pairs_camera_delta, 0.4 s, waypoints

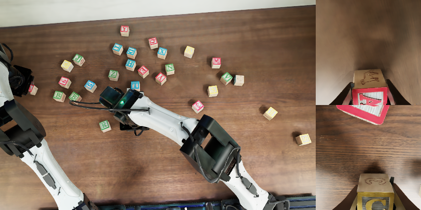R -63 64 911, 5 25 97, 100 -10 -2, 29. L -480 -63 971, -3 25 97, 25 -93 25, 31. Camera 902, -4 -34 -94

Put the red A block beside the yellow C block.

R: position x=+0 y=+1 z=+2 rotation rx=+0.0 ry=-0.3 rz=+0.4 grip=+36 | L: position x=+5 y=-10 z=-49 rotation rx=+0.9 ry=-0.9 rz=-0.1 grip=-31
